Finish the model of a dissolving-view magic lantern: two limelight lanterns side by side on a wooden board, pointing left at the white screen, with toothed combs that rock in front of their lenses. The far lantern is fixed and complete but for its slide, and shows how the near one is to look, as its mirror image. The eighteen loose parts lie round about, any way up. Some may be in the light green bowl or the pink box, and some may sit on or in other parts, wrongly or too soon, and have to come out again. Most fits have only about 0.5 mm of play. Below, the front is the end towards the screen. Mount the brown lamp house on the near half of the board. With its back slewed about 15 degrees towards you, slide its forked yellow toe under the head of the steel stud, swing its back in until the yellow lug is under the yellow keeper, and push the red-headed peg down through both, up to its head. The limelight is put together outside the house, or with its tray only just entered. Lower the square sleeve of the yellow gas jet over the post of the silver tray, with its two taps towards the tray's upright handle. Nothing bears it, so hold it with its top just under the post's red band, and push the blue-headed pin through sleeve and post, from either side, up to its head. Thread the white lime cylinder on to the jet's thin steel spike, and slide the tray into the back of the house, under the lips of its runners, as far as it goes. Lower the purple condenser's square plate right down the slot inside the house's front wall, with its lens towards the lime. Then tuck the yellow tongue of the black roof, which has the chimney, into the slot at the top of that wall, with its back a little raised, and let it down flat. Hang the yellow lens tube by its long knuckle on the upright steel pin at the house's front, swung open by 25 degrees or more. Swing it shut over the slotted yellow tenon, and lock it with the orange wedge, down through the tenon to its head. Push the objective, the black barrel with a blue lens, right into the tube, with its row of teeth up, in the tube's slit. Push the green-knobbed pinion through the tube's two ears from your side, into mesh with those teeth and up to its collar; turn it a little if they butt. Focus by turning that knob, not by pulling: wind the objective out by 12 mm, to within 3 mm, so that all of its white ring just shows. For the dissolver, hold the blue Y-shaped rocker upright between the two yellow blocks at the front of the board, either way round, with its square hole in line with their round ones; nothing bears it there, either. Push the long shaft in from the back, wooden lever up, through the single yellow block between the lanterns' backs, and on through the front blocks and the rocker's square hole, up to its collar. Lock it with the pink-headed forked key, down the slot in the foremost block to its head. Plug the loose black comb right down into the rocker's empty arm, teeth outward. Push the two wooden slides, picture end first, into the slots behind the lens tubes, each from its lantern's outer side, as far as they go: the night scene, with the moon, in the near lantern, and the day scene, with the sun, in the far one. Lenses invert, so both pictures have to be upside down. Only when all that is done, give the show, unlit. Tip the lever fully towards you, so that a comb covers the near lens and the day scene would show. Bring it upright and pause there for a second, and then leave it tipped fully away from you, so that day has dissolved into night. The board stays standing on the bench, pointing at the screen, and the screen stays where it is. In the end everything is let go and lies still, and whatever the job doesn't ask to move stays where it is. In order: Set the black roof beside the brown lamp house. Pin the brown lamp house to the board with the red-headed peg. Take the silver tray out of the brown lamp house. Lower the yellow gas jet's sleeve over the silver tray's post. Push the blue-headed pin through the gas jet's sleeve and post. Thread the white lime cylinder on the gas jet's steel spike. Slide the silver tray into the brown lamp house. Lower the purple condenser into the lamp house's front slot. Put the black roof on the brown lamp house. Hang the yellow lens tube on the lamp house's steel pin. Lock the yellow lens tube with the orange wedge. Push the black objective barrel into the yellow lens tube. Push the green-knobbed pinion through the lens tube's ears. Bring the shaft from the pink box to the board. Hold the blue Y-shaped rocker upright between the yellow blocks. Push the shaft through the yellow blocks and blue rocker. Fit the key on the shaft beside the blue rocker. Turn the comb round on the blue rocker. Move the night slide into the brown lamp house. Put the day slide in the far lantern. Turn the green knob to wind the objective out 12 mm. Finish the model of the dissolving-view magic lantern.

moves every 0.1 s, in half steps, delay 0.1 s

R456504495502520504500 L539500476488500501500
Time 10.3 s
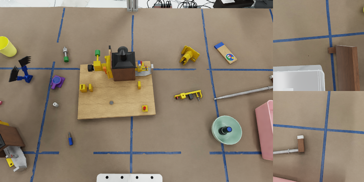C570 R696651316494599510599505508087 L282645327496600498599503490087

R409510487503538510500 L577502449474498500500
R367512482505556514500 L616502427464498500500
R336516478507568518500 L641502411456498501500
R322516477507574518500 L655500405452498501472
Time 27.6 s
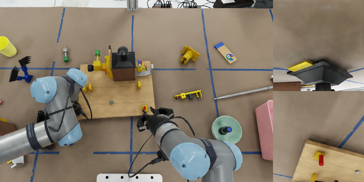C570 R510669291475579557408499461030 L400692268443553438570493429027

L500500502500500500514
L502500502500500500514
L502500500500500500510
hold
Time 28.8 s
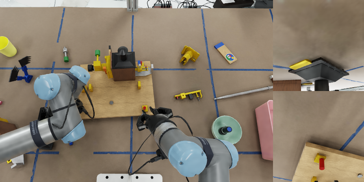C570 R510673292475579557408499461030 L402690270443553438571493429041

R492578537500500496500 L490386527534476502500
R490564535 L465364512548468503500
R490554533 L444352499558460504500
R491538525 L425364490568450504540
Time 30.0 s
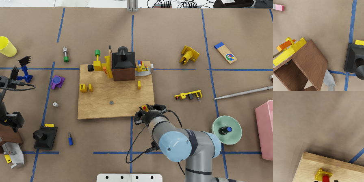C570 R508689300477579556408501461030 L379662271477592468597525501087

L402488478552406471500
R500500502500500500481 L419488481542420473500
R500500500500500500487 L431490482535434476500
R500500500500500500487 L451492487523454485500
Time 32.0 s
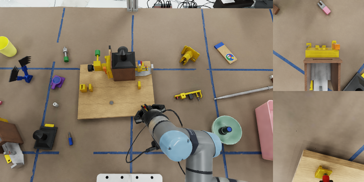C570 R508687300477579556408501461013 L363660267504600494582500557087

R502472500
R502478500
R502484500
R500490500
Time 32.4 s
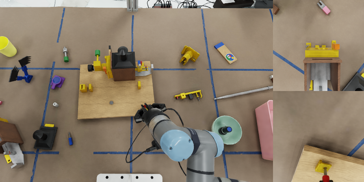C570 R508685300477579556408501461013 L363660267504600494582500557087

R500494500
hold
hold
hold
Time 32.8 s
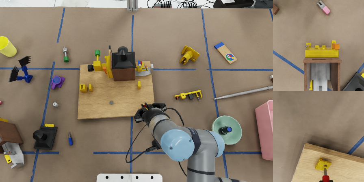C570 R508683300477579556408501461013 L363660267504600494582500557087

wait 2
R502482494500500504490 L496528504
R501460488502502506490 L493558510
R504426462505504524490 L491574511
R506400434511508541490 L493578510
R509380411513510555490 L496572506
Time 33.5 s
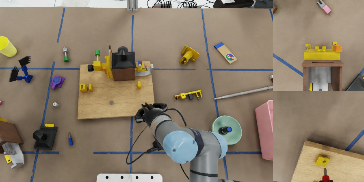C570 R508680299475578557408499461013 L363664268504600494582500557087

R510366397514512565490 L498564502
R510378405514512561490 L500558500
R511392415511510555490 L500554500
R508424441506506540490 L502554498
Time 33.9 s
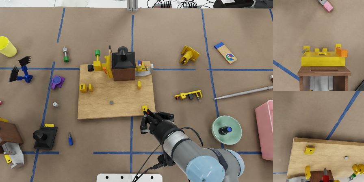C570 R509664287459566563409478464013 L362673269504600494582500557087

R506452462504504526490 L502552498
R503472480501502514490 L502542498
R501486490500502508490 L502532500
R500492494 L500524500
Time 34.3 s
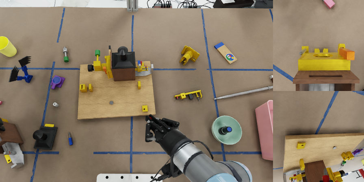C570 R510657282452559565412467466013 L362679268504600494582500557087

R500496496 L500518500
L500512500
L500508500
L500506500500500500460
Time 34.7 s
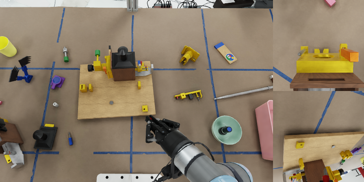C570 R510656281452558566412466466013 L362681268504600494582500557087

L500504500500500500460
L500504500500500500460
hold
L500502500500500500460
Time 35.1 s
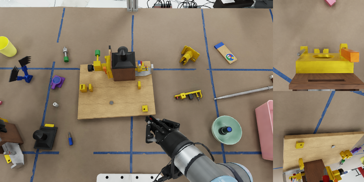C570 R510656281452558566412465466013 L363682268504600494582500557077

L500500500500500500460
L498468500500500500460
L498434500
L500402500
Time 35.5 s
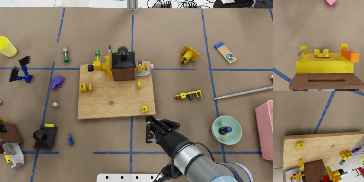C570 R510657281452558566412466466013 L363681268504600494582500557077

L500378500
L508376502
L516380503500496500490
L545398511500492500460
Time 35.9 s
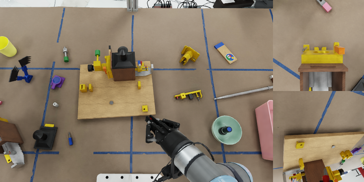C570 R510656281452558566412466466013 L363670268504600495582500557072

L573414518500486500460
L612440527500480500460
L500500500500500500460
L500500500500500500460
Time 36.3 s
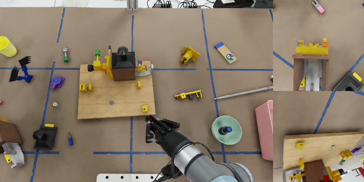C570 R510656281452558566412466466013 L370658271505600495579500561048

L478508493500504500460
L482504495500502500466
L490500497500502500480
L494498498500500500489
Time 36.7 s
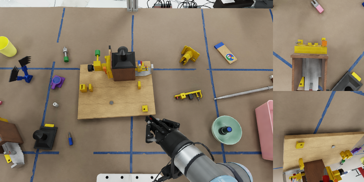C570 R510656281452558566412466466013 L369659270505600495580499561009

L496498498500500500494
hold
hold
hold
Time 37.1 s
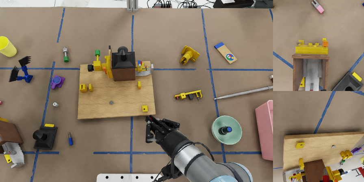C570 R510656281452558566412466466013 L369659270505600495580499560000

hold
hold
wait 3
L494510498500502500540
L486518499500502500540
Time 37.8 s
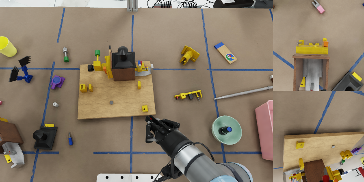C570 R510656281452558566412466466013 L369658270505600495580499561000

L480526497500504500540
L474532496498504502540
L472534496498504502540
L472534494498504502540
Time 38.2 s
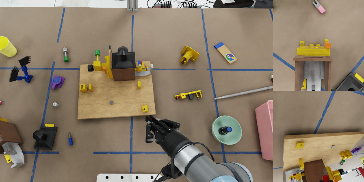C570 R510657281452558566412466466013 L367661270505600495580499559035

L472534494500504502540
L472534494500504500540
L478526495500504500535
L484518497500502500520
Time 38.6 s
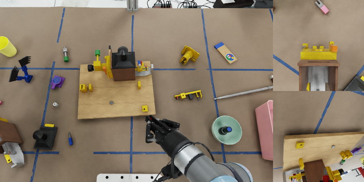C570 R510657281452558566412466466013 L364664269504600494581500558073

L490512499500502500509
L494506498500500500507
L496504500
L496504500
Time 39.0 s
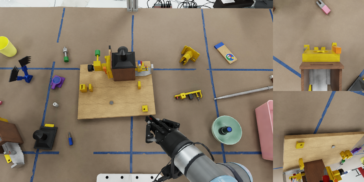C570 R510657281452558566412466466013 L363666269504600494582500557087

L496504500
L498502500
hold
hold
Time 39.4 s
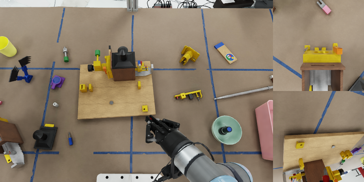C570 R510657281452558566412466466013 L362666269504600494582500558087

hold
L500524500
L498548500
L500556500
L502558500
L504554500
L504550500
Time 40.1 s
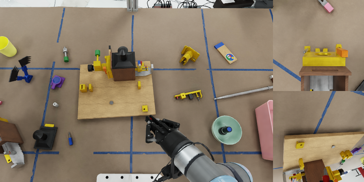C570 R510657281452558566412466466013 L362672269504600494582500558087

L504548500
L504546500
L504536500
L504528500
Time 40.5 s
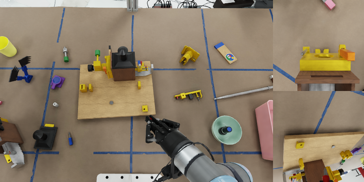C570 R510657281452558566412466466013 L362678269504600494582500558087

L504520500
L504514500
L504508500
L504506500
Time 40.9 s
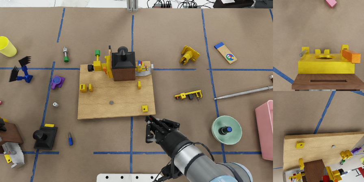C570 R510657281452558566412466466013 L362681268504600494582500558087

L504502500500500500460
L504502502500500500460
L504500502500500500460
hold
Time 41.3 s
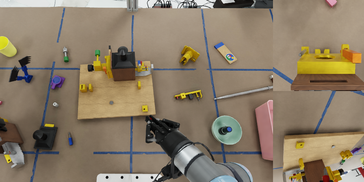C570 R510657281452558566412466466013 L362682268504600494582500558082

L502500500500500500460
L500500500500502500460
L500500500500502500460
L500486500
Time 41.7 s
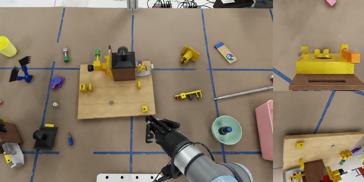C570 R510657281452558566412466466013 L362682268504600494582500558077

L500472500
L500440500
L500410500
L502390500
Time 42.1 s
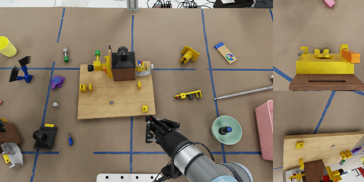C570 R510657281452558566412466466013 L362679269504600494582500557077

L504378502
L518384505500496500490
L533392508500494500490
L567414516500488500490
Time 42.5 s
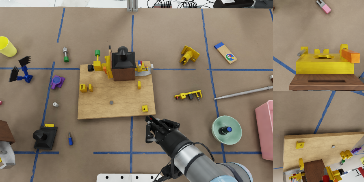C570 R510657281452558566412466466013 L363667269504600494582500557077

L600432524500482500490
L632454532500478500490
L654472537500474500490
L669484540502472500490
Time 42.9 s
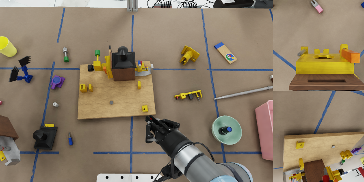C570 R510657281452558566412466466013 L373657272504600494578501563077

L677490541502472500490
L683494543502470500490
L687494545500470500490
L689496545500470500490
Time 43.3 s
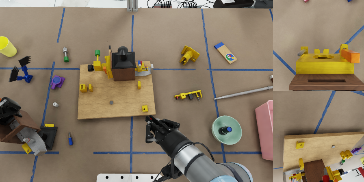C570 R510657281452558566412466466013 L391656276504600495571500571077

L687498545500470500490
L687498545500470500490
L685498545500468500490
L685496545500468500490
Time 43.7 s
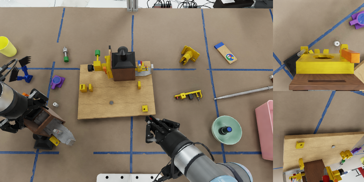C570 R510657281452558566412466466013 L417656282505600496560500580077

L685496545500468500490
L687496545500470500490
L687498545500470500490
L687504545500470500490
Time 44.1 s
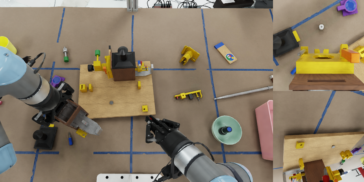C570 R510657281452558566412466466013 L439656288505600497549500587077

L685512545500470500490
L683524545500470498490
L679534545500470498490
L679542543500470498490
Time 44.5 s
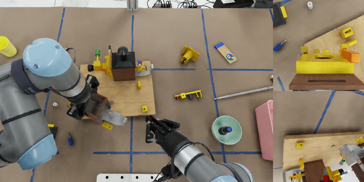C570 R510657281452558566412466466013 L461658293506600497537500593077

L679546543500470498490
L659550539500474500490
L638554534500478500490
L598558524500484500490
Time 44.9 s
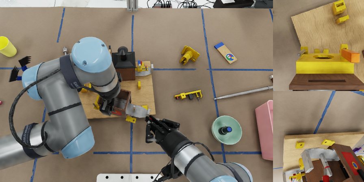C570 R510657281452558566412466466013 L480663298506600498527500596077

L563562514500490500490
L537548508
L518534503
L510518501
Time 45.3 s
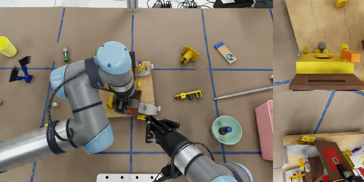C570 R510657281452558566412466466013 L491670301506600498521501598077

L506508502
L504502502
hold
hold
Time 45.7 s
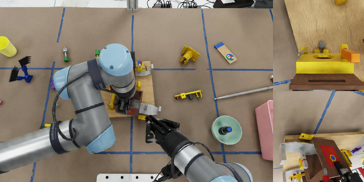C570 R510657281452558566412466466013 L492672301506600498520501598077

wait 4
L498504500
L496508500
L496508500500500498490
L492510500
L488510501
L488508501
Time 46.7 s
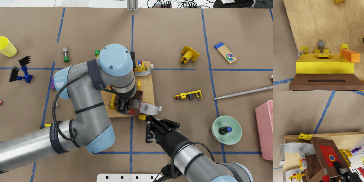C570 R510657281452558566412466466013 L492673301507600498520500598077

L486506503
L486502503502500502490
L486500505
L486500503
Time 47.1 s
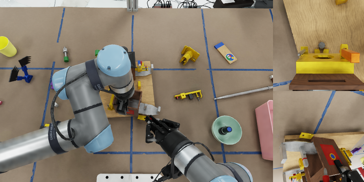C570 R510657281452558566412466466013 L491673301507600498520500598077

L486502503502500504490
L486502503500500506490
L486502503500500506490
L486502503500500508490
